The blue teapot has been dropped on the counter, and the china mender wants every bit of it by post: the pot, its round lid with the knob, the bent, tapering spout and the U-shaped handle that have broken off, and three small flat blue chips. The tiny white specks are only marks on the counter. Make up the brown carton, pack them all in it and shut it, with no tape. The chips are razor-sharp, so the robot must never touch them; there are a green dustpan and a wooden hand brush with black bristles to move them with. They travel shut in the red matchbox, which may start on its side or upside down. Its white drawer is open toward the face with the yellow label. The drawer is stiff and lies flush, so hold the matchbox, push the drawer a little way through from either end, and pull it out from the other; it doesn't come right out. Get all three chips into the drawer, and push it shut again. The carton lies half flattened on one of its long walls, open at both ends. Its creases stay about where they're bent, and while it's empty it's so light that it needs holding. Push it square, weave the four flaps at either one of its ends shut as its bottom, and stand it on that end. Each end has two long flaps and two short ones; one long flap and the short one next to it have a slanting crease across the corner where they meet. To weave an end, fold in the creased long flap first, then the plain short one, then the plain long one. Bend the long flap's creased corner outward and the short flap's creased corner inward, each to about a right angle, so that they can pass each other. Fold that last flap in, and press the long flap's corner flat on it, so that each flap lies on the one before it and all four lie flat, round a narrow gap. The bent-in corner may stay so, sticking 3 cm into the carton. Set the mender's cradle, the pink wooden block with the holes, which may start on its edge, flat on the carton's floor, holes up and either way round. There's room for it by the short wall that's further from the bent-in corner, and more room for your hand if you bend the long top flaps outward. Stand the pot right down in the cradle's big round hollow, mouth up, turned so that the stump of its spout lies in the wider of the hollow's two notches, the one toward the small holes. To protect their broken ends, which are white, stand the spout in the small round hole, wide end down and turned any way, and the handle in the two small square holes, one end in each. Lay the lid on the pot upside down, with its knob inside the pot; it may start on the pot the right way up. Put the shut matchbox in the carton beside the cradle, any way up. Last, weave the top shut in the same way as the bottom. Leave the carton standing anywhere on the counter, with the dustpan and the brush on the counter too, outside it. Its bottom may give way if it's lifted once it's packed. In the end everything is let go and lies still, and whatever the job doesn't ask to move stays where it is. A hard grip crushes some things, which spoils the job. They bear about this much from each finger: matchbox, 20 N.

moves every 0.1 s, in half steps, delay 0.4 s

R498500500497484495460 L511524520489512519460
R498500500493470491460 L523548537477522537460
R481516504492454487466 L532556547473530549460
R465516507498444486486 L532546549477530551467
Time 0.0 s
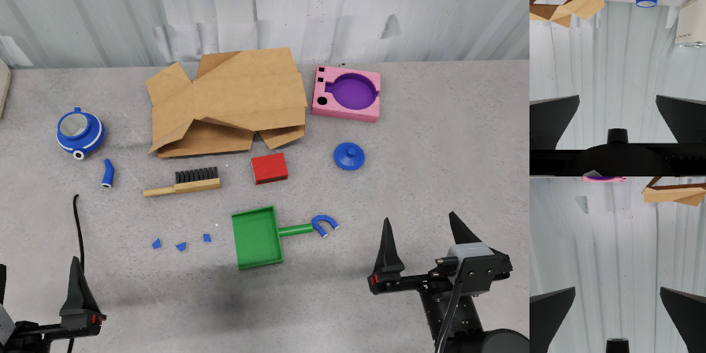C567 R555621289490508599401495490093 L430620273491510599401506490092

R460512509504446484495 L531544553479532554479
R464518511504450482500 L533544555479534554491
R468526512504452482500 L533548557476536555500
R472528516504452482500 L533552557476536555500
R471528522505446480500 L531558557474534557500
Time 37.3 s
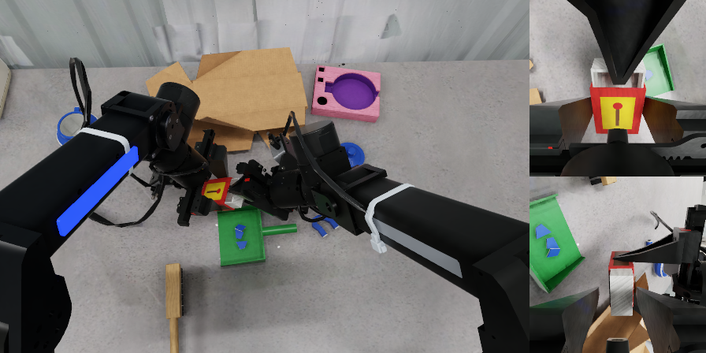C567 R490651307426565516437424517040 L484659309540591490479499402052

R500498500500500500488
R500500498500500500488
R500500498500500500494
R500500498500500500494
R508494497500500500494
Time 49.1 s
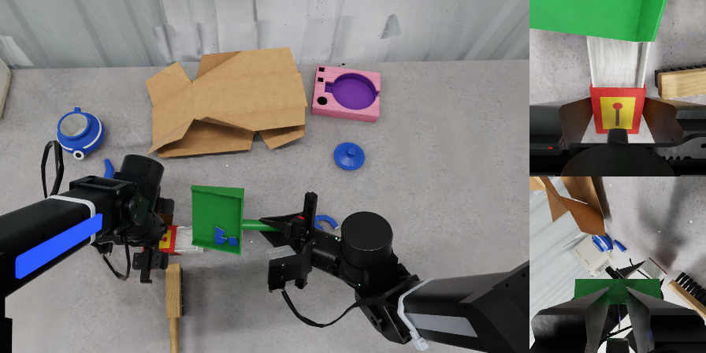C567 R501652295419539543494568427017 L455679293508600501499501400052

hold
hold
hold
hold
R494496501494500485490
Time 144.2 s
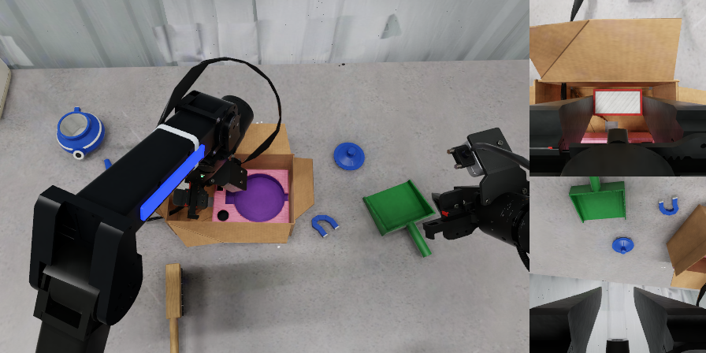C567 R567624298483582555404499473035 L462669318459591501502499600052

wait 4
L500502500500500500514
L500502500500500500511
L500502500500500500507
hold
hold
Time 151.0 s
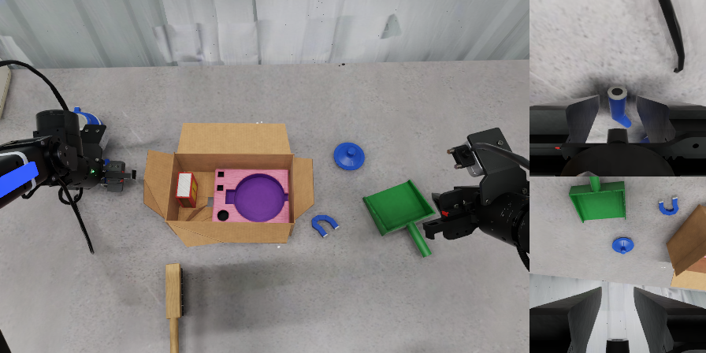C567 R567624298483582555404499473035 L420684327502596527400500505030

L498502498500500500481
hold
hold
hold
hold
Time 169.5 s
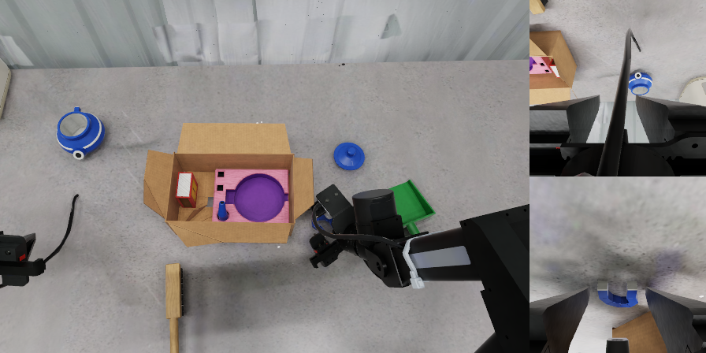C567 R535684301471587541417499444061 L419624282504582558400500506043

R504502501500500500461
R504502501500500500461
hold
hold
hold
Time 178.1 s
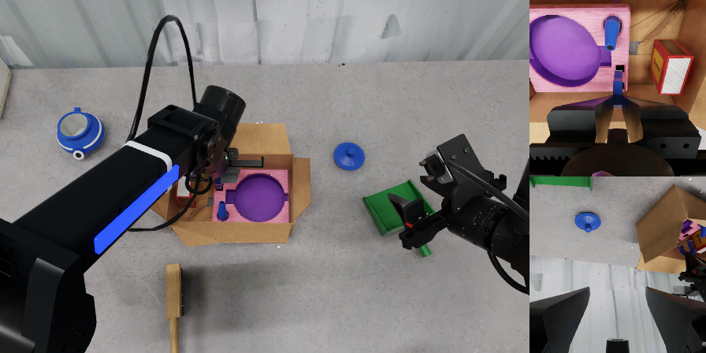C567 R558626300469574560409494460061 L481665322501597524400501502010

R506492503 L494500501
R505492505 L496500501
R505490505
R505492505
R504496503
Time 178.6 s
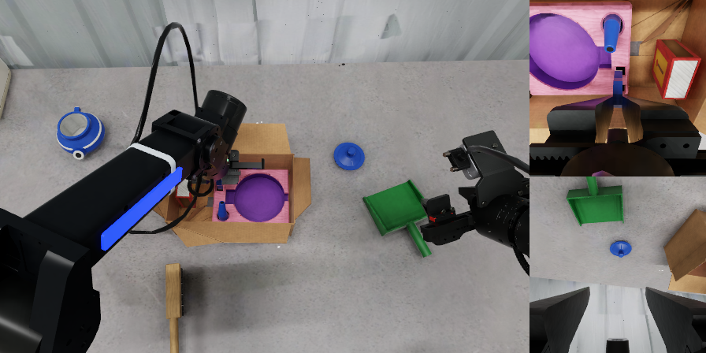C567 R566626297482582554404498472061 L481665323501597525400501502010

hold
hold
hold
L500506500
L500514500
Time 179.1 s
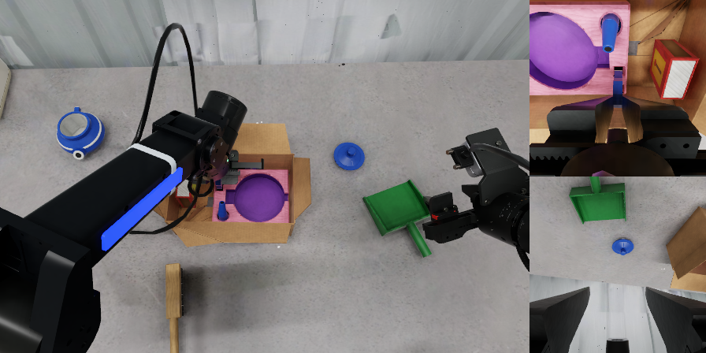C567 R567625297484582555404499472061 L480665323500597526400500501010

L500512500
L500510498
L500512498
L498516498
L498520498
L498522498
L498528498
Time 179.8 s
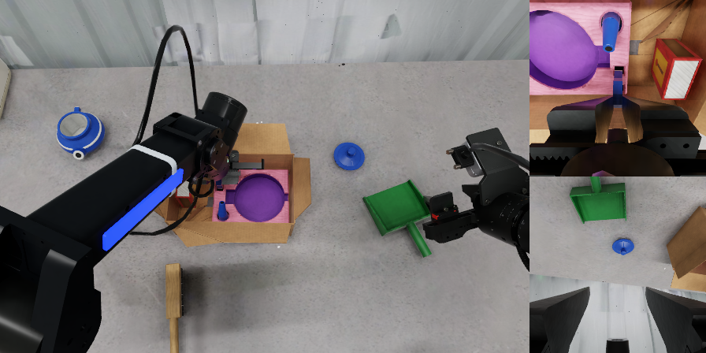C567 R567625298484582555404499472061 L480666323500596527400500501010

L498532498
L498526498
L500514498
L500506498
L500506498
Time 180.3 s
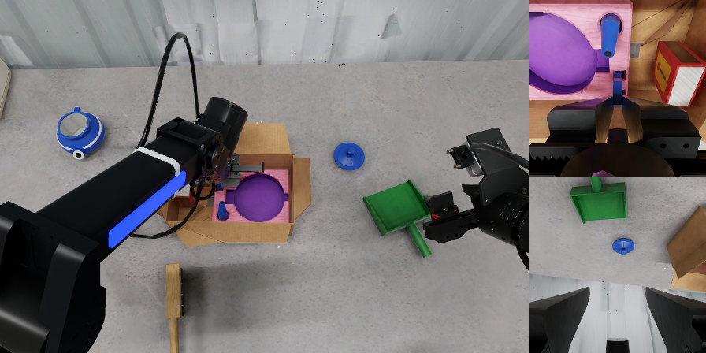C567 R567624298484582555404499472061 L480670323500596527400500501010

L500506498
L500506498
L500506498
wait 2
L500502498498500498514
L500502498498500498513
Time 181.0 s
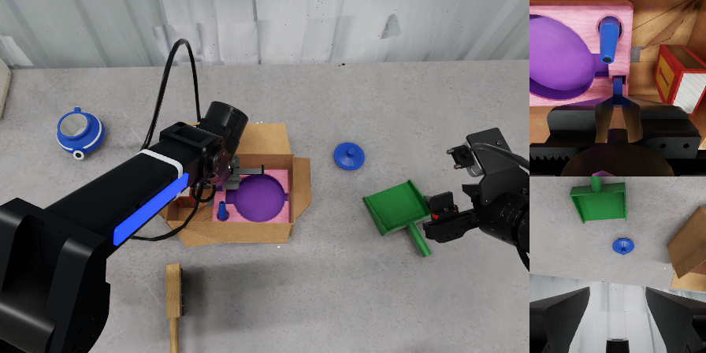C567 R567624298484582555404499472061 L480672323500596526400500501010

L500502500498500498511
hold
hold
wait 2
L500484500
L500472500
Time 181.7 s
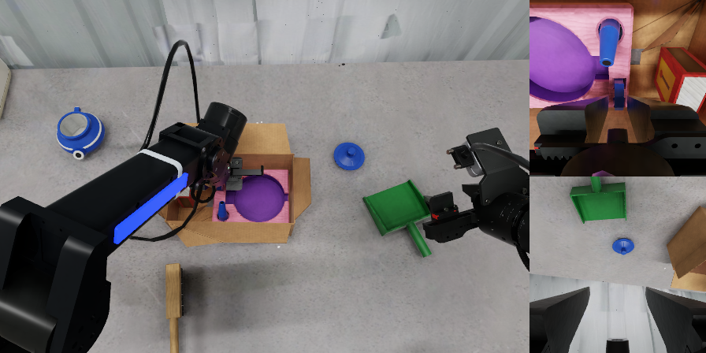C567 R567624298484582555404499472061 L480672323501597525400501501022

L500448500
L500430502
L500450500
L500480498
L499500496
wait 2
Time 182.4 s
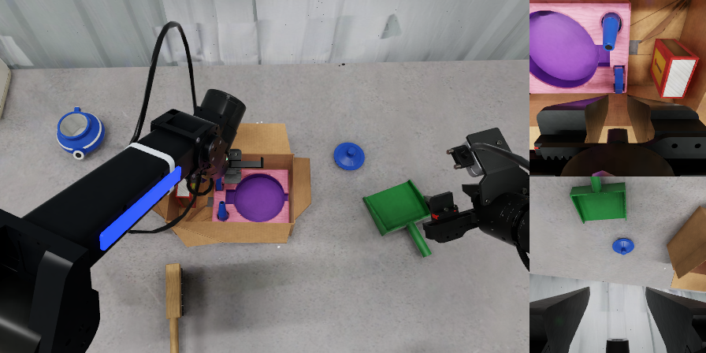C567 R567624298484582555404499472061 L480662324501596526400501501022

hold
L496470501
L494440503
L463418523506496501500
L434412541510492501500
L400424553510488503540
L385434557510488503540
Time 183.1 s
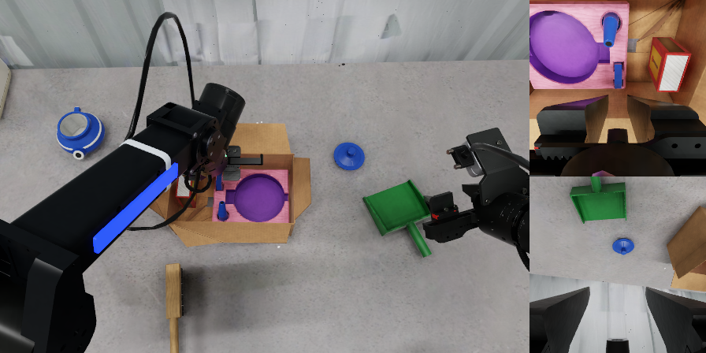C567 R567624298484582555404499472061 L480658323501597525400501500022

L372464549510490503540
L367490542508494503534
L366518532508496503522
L369532529508498501509
L369540527508500501500
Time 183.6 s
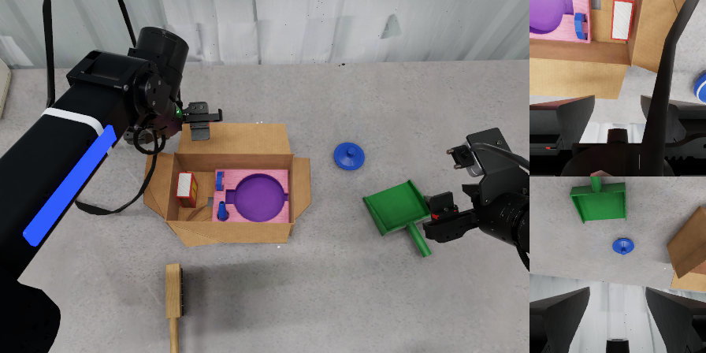C567 R567624298484582555404499472061 L461642334498595532400501491061

L369540530508500501500
L369544530508498501500
L371544531508498501500
L402550537508500501500
L434562541506502501500
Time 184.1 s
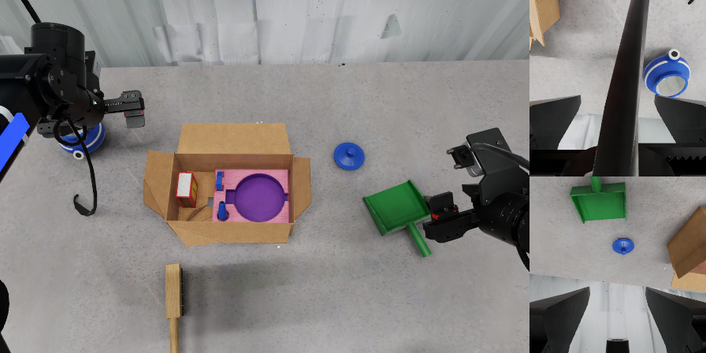C567 R567624298484582555404499473061 L424649341494593536401500484088

L478544529504504499500
L498516514
L503492510506502501500
L501490508
L501492506
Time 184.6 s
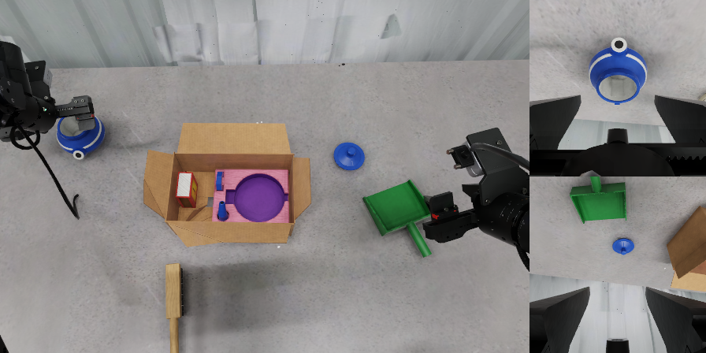C567 R567624298484582555404499473061 L403663347493592538402500482088

L501494504
L502496502
hold
hold
hold
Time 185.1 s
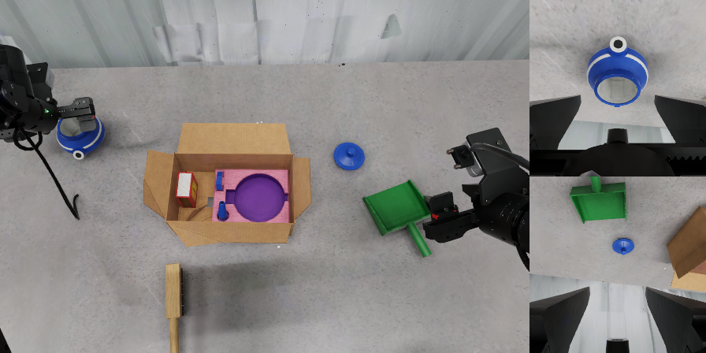C567 R567624298484582555404499473061 L403662348493592540402500482088

hold
L498528514
L496556526
L496560526
L498546514
L496516512
L497504508
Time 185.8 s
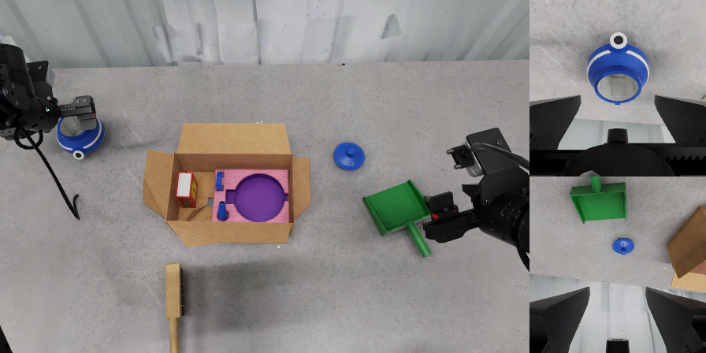C567 R567624298484582555404499473061 L403665351493591541402500483088

L498504502500500500460
L498506500498500500460
L498506500498500500460
L498506500498500500460
L500506500500500500460
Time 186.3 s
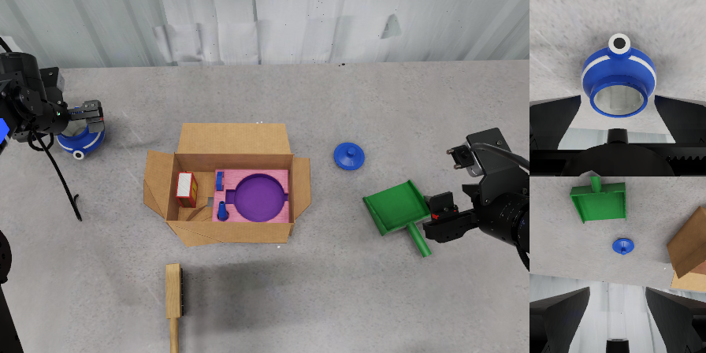C567 R567624298484582555404499473061 L403671352493591540401500483082

L498506498500500500460
L498504500
L500504498
L500504498
hold
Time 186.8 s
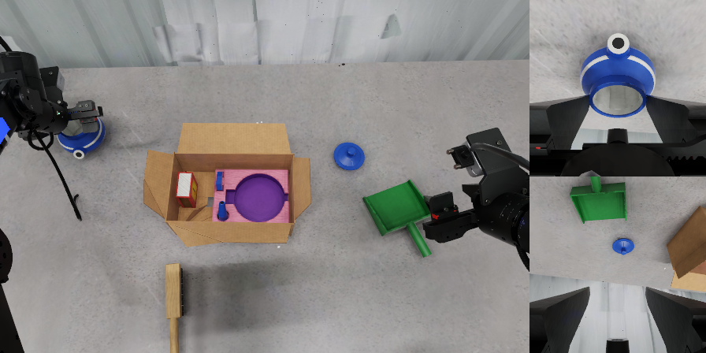C567 R567624298484582555404499473061 L403671353493591540401500483066

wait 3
R485536536494506499482 L500472498
R468572572486512498482 L500440498
R461592596482518498489 L522414489498508500490
R464588600484520496500 L540392491504518501490
R466582604486522496500 L574376488508538501490
R464584604486520496500 L600380477508552499490
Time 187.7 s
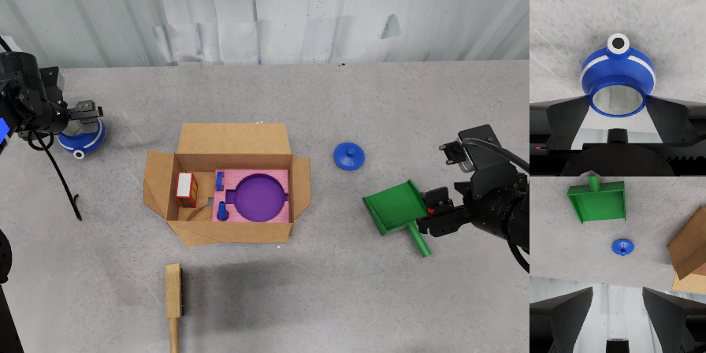C567 R563631303485585551403498474045 L403670351494592538401500483066

R462588600484522496500 L614386465504560499490
R462590598482522496500 L614386465504560499490
R473588577488516496500 L610384465504558501490
R484588554494508497500 L610384463506558499490
R496552528 L615388459506558499490
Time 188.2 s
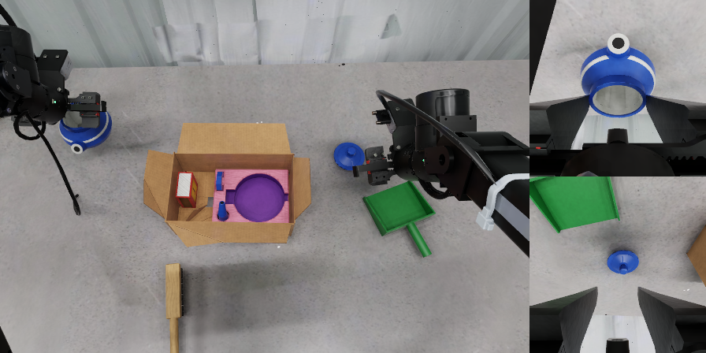C567 R554654326494592538401498488044 L419649345505592538401501511066

R498518516 L619392456506560497490
R499498510 L628426451504566499490
R499498506 L637458446505570497490
L637498446503570496490
L632522447503568494490
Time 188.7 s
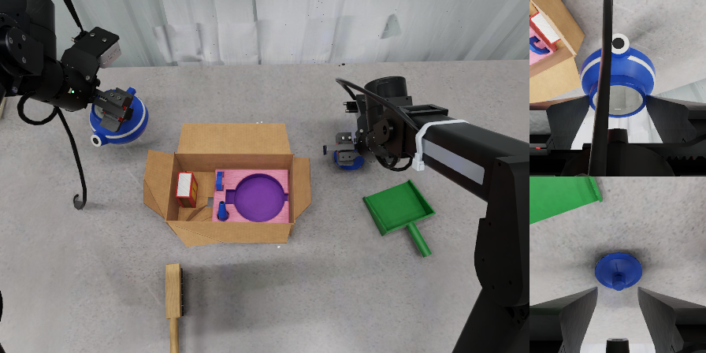C567 R550670337497595532400499495044 L444628337521592532415500553066

L628534451505568495490
L630532453507568495490
L629536455507570493490
L627544455505570493490
L598556465503552494490
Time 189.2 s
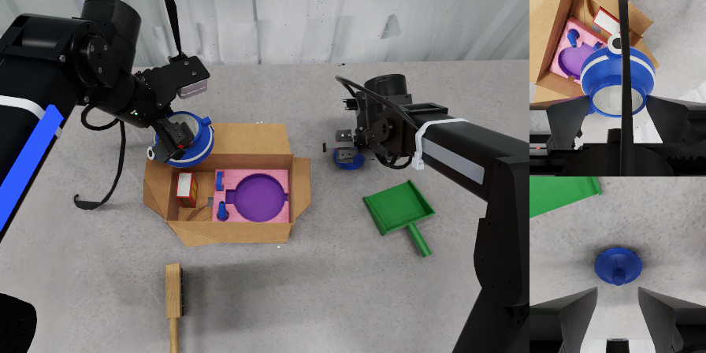C567 R550669338497594533400499495044 L471631325533593517450502587066

L572560474503532494490
L540568491503514492490
L520576501503506492490
L511542506503502492490
L509502505505500493490
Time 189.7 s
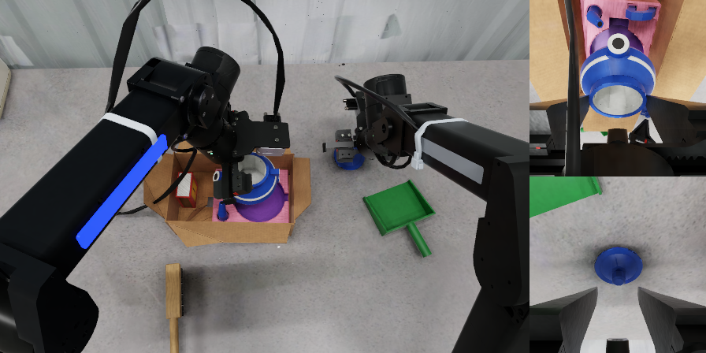C567 R550669338497594533400499495044 L497647315538593500496502600066

L511474508505500493490
L511472506503500492490
L510472503501500494490
L510472501501500494490
L508478501
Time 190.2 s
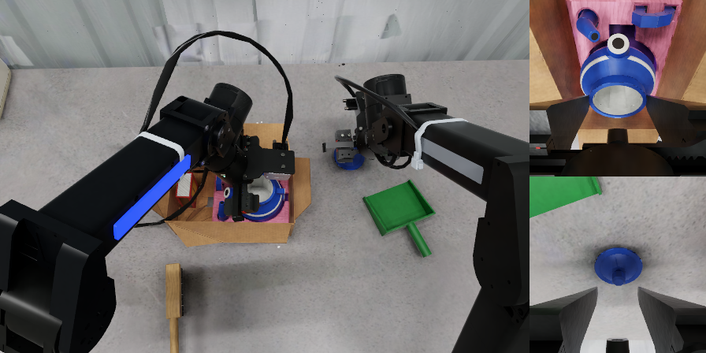C567 R550670338498594533400499495044 L499662314538592499500501600066

L506488499
L504494499
hold
hold
hold
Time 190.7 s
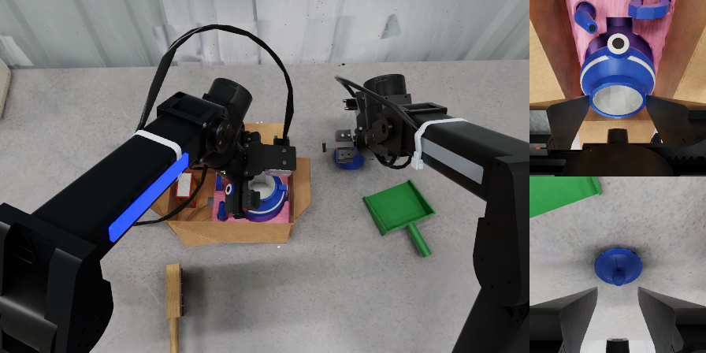C567 R550670338498594533400499495044 L500659314540592499500501600066

hold
hold
hold
L498510502
L495518503502502500490
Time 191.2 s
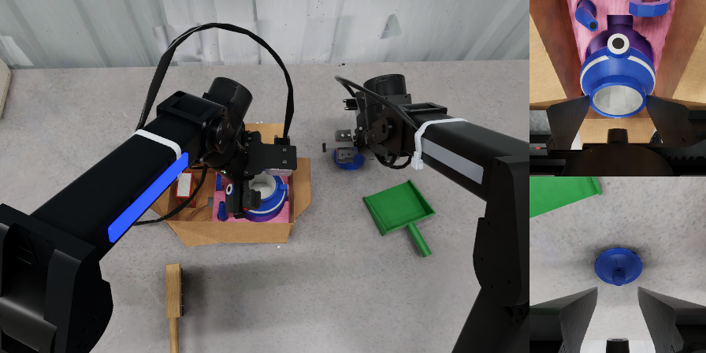C567 R550670338498594533400499495044 L500659314541591499500501600066

L495518503
L496514501
L496518501
L496524499
L496532499
L496536499
L496540499
L496544499
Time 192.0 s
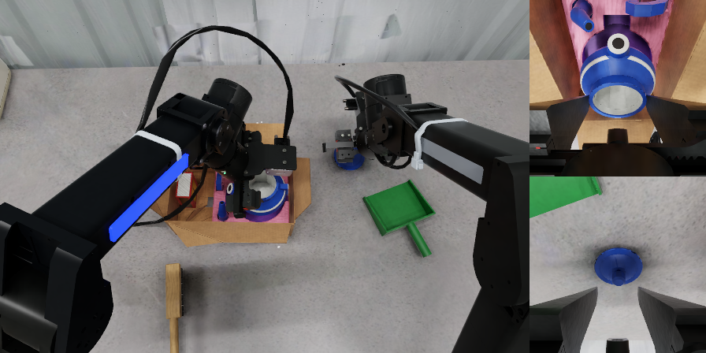C567 R550670338498594533400499495044 L500660315541591500500500600066

L494532499
L494520499
L496512499
L496510499
L496510499
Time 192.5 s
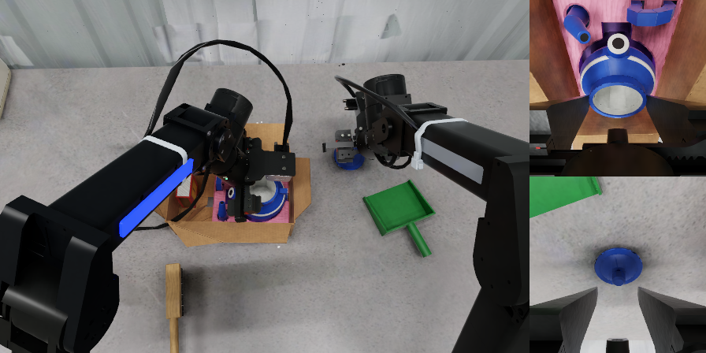C567 R550670338498594533400499495044 L500667315541591500500500600066

L496510497
L498506498
L498504500
L498504498
hold
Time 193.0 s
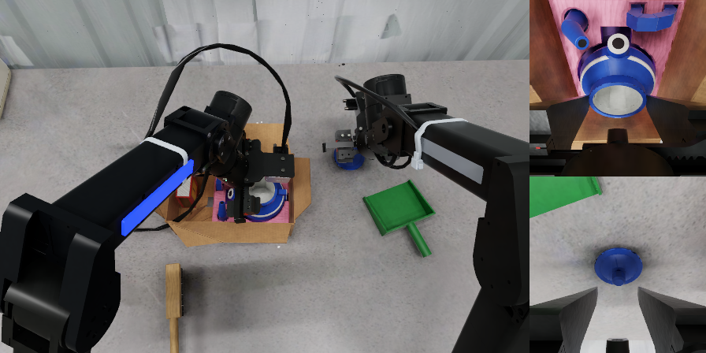C567 R550670338498594533400499495044 L500668315541591500501500600066

hold
hold
hold
L498502500500500502514
L498502500500500502514
L498502500500500502512
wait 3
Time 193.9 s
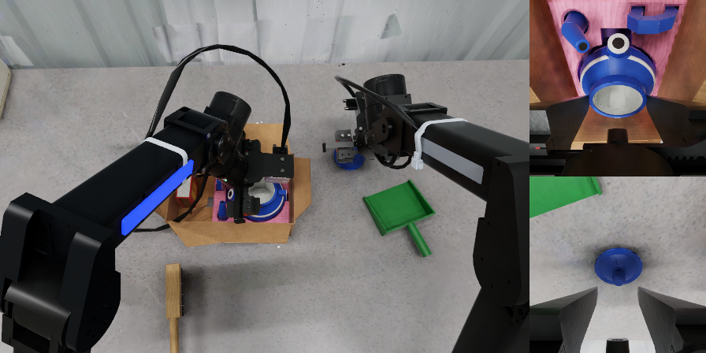C567 R550670338498594533400499495044 L500668315541591500501500600077

hold
L500486500
L500472500
L500448502
L502430502
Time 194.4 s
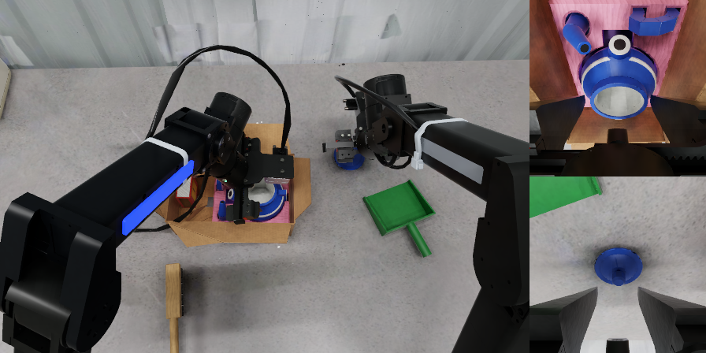C567 R550670338498594533400499495044 L500668315540591499501500600078

L500448502
L500478498
L498496498
hold
hold
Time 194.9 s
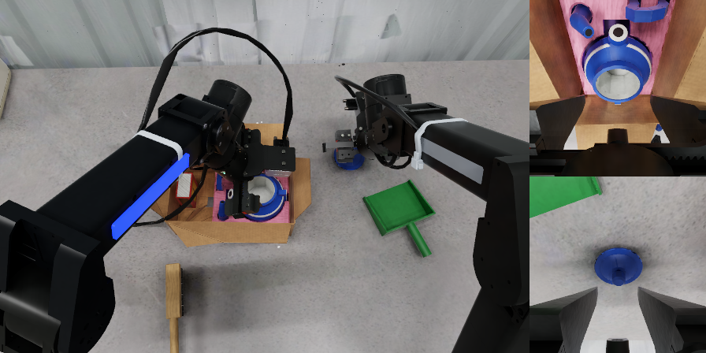C567 R550670338498594533400499495044 L500658315541591500501499600078

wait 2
R500530512500506500500 L494470497
R501558522500512500500 L490440497
R501558522500510500500 L461432487503480496500
R500536518502506500500 L433444475505462495500
R500510516 L402458464505444493500
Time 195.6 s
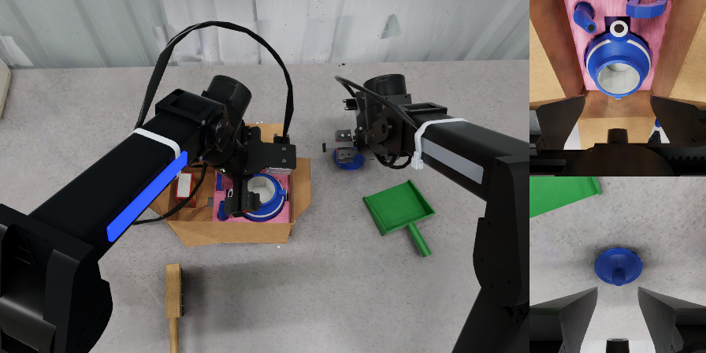C567 R550671338498594533400499496044 L499658314540592499501501600078

R501502510 L386460464507432493500
R499498506 L378458463509428491500
R499498504 L378458463509428491500
L376460461509428491500
L376460459509430491500
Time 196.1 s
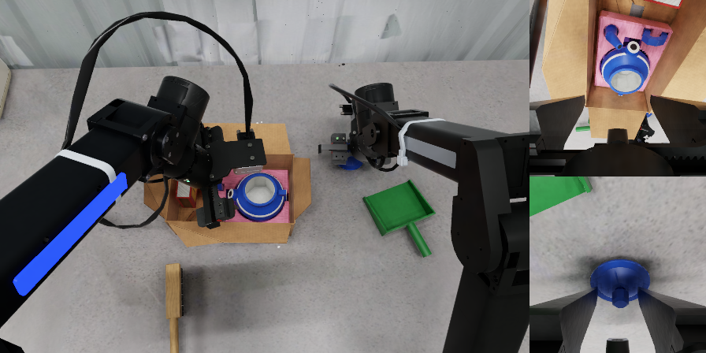C567 R550680341499595532400499500044 L485645307541591511477499597078

L375458457509430493500
L375460457509430493500
L373460454509430493500
L372462450507430493500
L372462448507430493500
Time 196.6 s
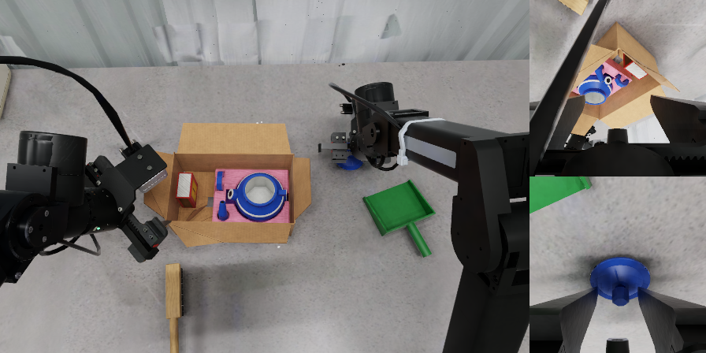C567 R550679341499594533400499501044 L453635295531586540424497565078

L374464446507430491500
R500500500500500500460 L424478467505456495500
R500500500500500500460 L475490489503484496500
R500500500500500500470
R501506496498500500483
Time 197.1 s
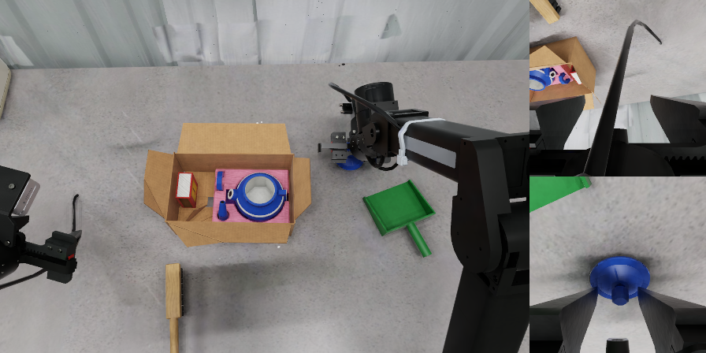C567 R550679341499594533400499501044 L425626285509582556402498519078

R501504496498500500483 L500496502
R501504496498500500483 L500496502
R501504496 L500496502
R501504496
R501504496
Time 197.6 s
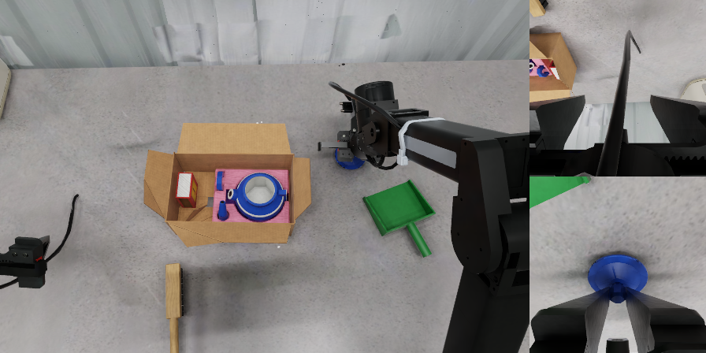C567 R550679342500594534400499501017 L419625282504582557400500506078

R501504496
R501502496
hold
hold
hold
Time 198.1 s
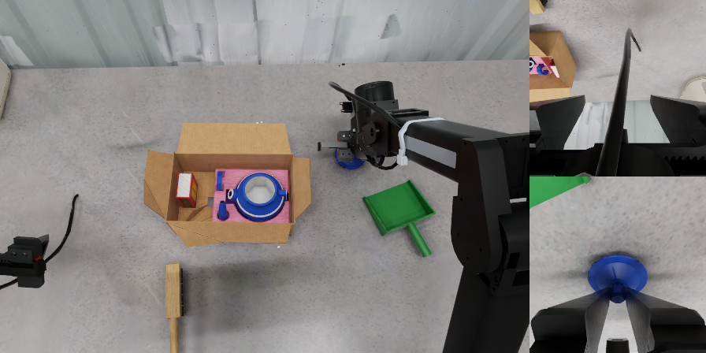C567 R550679342500594534400499501017 L419624282504581558400500506078

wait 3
R500472498 L521498507517518508500
R500440498 L545498512534536517500
R497414494501502508490 L560492518545550522500
R492396503506504515490 L560488522549552523500
R486386488501510538490 L560488522549552523500
R482380471494516558490 L560486520551552525500
R479366461491518569490 L560486520551552525500
R474358456490518571490 L562484521551552525500
R466362451490518573490 L562484519551552525500
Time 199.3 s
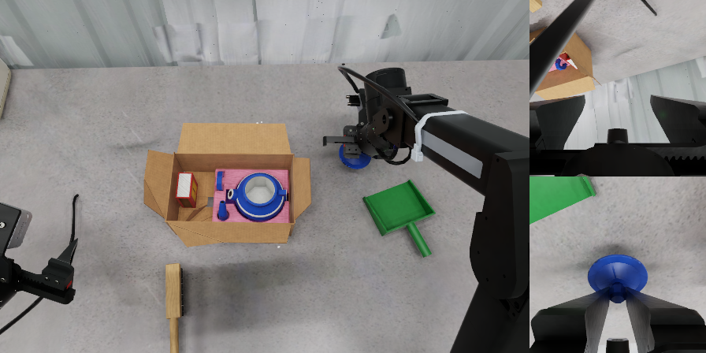C567 R550667337495596529400494502017 L429625284515564575407483532078

R460366450488518573490 L562484517553552525500
R443390448488518573490 L563486515553552523500
R425410443490516573490 L563486513553552523500
R401438442490516573490 L563484513553550523500
R388456446492518574490 L563486513553550525500
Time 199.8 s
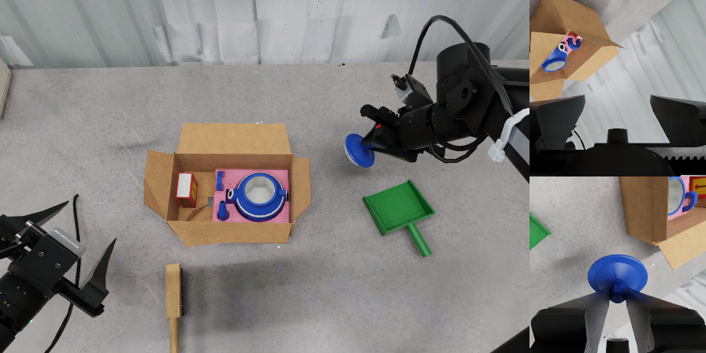C567 R545637324447582522422443524017 L445624288542535584434449555078

R380464449494518572490 L563488511553550525500
R381462453494518572490 L561488508551550523500
R381458455496520572490 L561488508553550523500
R381454455496520574490 L559490508551550523500
R428448480505514551490 L557494508551550523500
